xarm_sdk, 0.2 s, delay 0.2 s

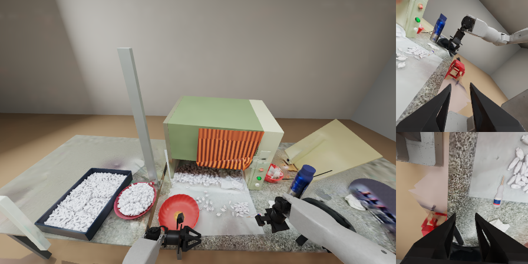R 520 -333 106, -1 1 -100, 99 13 -1, 39. L 443 49 152, 0 -100 -1, -82 0 58, 37. Base. Camera 152 60 912, 85 1 -53, 2 -100 2
right.set_servo_cartesian([520.4, -333.4, 105.9, -179.6, -0.6, 97.7])
right.set_gripper_position(370)
left.set_servo_cartesian([443.2, 49.0, 151.6, 90.6, -54.9, -0.6])
left.set_gripper_position(354)
base.move(0.0, 0.0, 0.0)

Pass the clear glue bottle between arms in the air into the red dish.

right.set_servo_cartesian([520.2, -333.4, 105.7, -179.7, -0.6, 97.6])
right.set_gripper_position(373)
left.set_gripper_position(358)
base.move(19.9, 5.2, 0.0)
